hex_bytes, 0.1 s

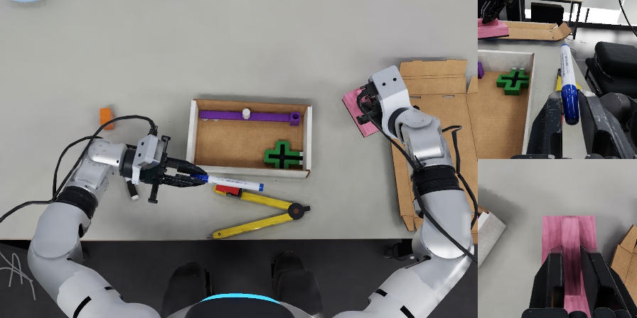R 240 850 359, -27 74 61, 90 -2 43, 14. L -68 829 212, 97 16 -16, -14 -13 -98, 12. Camera 938, 0 96 28, 100 0 0

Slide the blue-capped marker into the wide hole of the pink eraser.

7DB78179587C80D75CFFF800800800800800800FFF
